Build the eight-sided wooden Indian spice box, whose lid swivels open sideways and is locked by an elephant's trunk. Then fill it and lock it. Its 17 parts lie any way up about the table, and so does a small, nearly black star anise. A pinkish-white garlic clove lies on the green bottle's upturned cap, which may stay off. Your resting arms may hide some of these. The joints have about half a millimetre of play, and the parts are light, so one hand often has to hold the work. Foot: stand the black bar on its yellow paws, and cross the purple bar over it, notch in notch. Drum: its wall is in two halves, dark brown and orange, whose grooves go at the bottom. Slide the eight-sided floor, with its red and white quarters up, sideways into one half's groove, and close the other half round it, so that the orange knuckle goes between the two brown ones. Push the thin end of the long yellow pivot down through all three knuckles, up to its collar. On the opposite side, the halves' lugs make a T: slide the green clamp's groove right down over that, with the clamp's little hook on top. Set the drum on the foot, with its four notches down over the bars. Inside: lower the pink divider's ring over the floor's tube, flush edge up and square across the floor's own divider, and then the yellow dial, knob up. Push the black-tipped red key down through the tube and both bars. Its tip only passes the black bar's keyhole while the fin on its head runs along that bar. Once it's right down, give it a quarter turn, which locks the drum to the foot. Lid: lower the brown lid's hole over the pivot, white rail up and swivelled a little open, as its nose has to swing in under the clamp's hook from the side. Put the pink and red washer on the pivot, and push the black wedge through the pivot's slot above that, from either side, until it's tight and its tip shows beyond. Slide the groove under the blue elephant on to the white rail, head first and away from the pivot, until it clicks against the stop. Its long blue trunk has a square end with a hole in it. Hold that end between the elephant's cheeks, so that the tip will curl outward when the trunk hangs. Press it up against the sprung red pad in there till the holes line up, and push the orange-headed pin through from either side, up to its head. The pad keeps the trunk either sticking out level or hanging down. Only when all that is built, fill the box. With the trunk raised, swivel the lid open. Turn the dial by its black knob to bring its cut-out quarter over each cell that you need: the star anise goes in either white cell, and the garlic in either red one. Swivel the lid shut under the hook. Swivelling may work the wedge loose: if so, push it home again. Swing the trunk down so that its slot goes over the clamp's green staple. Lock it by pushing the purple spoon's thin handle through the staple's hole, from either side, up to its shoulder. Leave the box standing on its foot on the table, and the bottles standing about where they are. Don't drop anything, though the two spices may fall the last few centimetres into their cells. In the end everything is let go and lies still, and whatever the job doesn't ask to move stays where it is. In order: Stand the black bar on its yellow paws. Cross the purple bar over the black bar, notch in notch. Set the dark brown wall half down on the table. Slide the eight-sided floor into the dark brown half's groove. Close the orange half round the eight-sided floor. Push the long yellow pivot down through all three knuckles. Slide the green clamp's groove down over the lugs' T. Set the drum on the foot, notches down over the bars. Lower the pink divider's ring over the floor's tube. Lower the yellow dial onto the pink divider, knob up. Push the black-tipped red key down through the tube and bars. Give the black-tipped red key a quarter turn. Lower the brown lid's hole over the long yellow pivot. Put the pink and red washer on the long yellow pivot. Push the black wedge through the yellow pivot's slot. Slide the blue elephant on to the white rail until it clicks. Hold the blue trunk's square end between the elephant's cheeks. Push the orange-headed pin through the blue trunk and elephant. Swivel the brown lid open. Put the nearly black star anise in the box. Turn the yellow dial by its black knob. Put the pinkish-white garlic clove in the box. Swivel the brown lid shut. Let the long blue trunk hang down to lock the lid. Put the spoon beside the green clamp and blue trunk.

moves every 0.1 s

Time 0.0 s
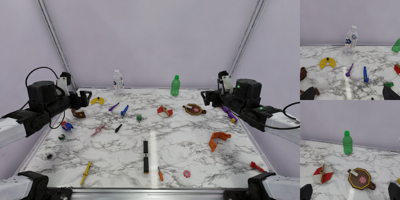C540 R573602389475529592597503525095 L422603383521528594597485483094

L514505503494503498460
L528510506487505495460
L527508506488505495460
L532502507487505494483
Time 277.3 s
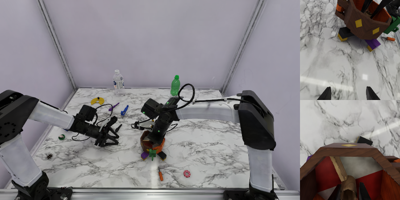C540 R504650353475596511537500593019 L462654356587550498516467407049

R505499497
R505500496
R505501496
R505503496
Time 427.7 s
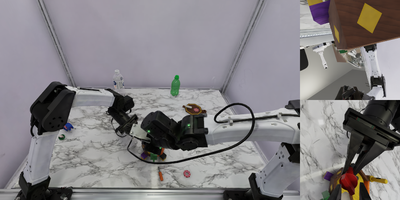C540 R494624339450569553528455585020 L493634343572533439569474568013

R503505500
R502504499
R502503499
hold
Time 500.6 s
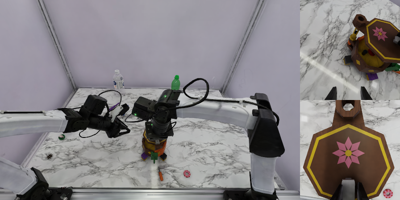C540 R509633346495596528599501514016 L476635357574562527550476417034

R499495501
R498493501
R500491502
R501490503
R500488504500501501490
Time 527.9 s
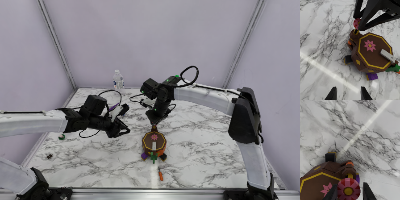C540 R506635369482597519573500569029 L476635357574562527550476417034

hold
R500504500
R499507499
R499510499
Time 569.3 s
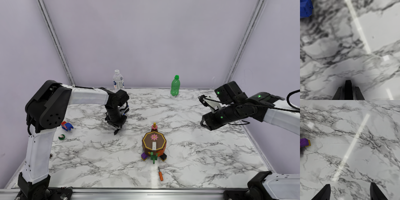C540 R564624360475585547588500547047 L458665384505599513591500459015

L500499500500499500487
hold
hold
hold
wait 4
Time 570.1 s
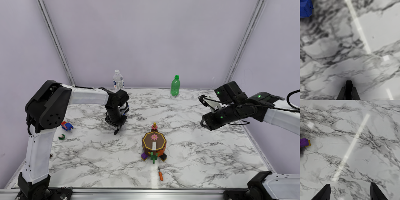C540 R564624360475585547588500547047 L458665384505599513591500460010

R492500504504495496476 L504485497499497499491
R484500508507489491476 L507471494499495499491
R485500509507490492485 L507470495500495499491
R482499514511488489500 L515462494501488496491
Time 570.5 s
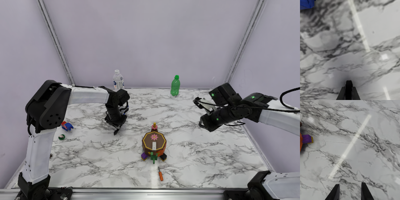C540 R559626360475585546583495555024 L458663382504599510593500464010

R481494517514488488500 L521458490502482494491
R476492519517486485500 L526452487502476493491
R471491519518484484500 L528449486502473492491
R470488520520484484500 L526449484502470492491
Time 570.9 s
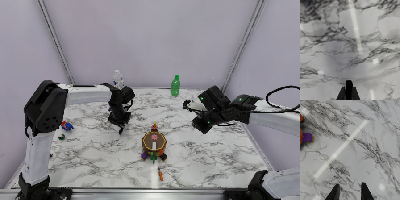C540 R551628361478584550571479567024 L466655377505599511598497482010

R469485520521485485500 L522452482501469492491
R467485517521485485500 L520453480500468492491
R466485516522485485500 L520453479500468492491
R465485513522486485500 L519452478500468492491
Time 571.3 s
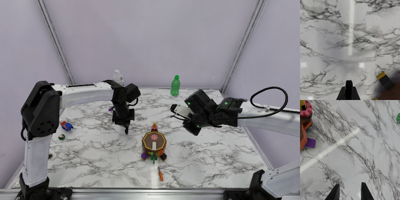C540 R541628362479579558552459575024 L473646371507599511599492510010

R464484511522486486500 L517452477499468491491
R463483509523486486500 L515453476499468492491
R462482507523487487500 L513453475499468491491
R461482504524487487500 L508462483500476493491
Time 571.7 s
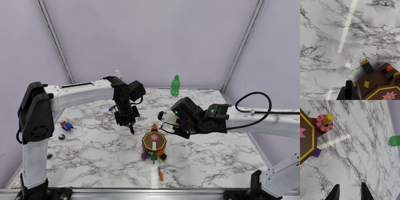C540 R529628361478572566531441574024 L479637363509599512592487536010

R460481501524488487500 L503472490501484495491
R459480499524489488500 L499479498501491497491
R458479497525489488500 L498482502502494497491
R458479496526490489500 L499482503503497497491
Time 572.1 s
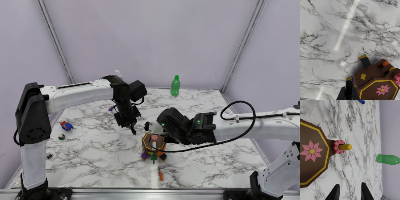C540 R516627356475562574509425566024 L479635360509599511588487545010

R458478495527491490500 L499483503503498497491
R458477495528493491500 L499484503503499497491
R458475494529494492500 L499486503503499498491
R459473493530496493500 L499492503
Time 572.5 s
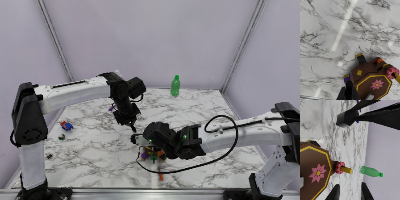C540 R503627351470548582491413548024 L480631361512598514587483546010

R460472490531498494500 L499499502
R462472488531501495500 L498503501
R465473487531504496500 L499504501
R473481487528507498500 L499504501
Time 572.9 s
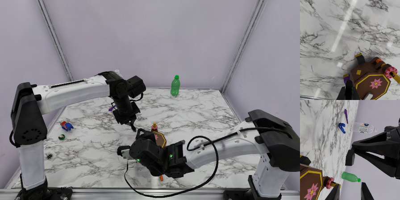C540 R490626345467529590480405523024 L479630361512598514587483546010

R482488489524509499500 L499504500
R490492491519510501500 L499504500
R496489496514509503500 L499504500
R500489503509508504500 L499504501
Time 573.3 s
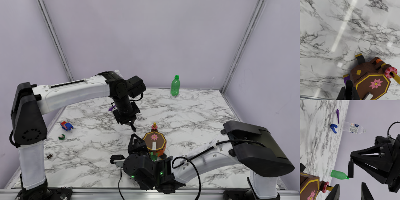C540 R485628341470514594476403507024 L479630361512598514587483546010

R502491508506507505500 L499504500
R503496510504506504500 L499504500
R502501509502505503500 L500504500
R503503510502505502500 L500504500
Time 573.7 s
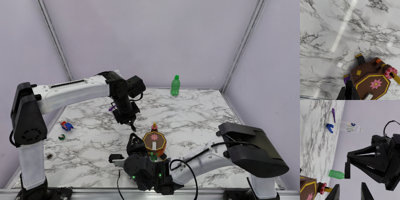C540 R484628342471511595479402505024 L479630361512598514587483546010

R503504512502505502500 L500504500
R503505512502504502500 L500504500
R503504511501504502500 L500504500
R503502508501503502500 L500504500
